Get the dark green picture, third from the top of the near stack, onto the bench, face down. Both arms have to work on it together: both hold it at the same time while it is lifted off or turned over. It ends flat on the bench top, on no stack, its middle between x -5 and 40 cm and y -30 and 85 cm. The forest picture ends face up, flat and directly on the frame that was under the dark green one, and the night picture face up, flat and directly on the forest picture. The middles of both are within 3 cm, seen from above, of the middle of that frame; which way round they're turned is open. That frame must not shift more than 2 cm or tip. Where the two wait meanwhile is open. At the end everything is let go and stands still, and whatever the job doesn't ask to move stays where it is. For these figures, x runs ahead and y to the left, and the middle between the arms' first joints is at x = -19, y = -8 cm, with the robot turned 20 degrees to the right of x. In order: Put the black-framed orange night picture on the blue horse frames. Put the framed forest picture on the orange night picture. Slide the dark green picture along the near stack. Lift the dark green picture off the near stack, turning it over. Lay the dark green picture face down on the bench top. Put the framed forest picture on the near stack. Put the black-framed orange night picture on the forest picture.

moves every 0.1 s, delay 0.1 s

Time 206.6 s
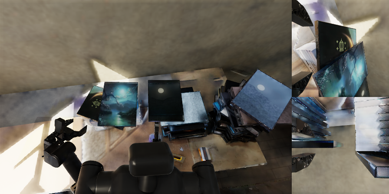C561 R520789353504499600500400499039e571757240 L395767347534560572591499459104e429758246

R502502500
R502502500
R502502500
R502502500
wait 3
R500500517
R499500533
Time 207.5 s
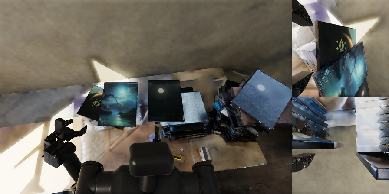C561 R521791354504500600500400500039e571757241 L395767347534560572591499459104e428758245

R500496540 Le489496488
R499496536 Le485495484
R499497528 L499502497
R499497523
R499498513500500500460e501500514
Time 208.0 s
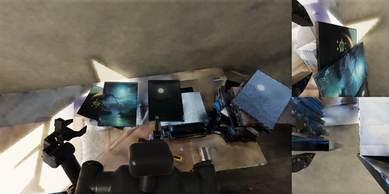C561 R521791369505500600500400500039e569758250 L395767347533561572591499459104e425757242

R500498506500500500460e502500509 Le490496490
R498497501500499500470 Le490496490
R498500500500500500480 L500501498
R498500500500500500480
R498500500500500500480
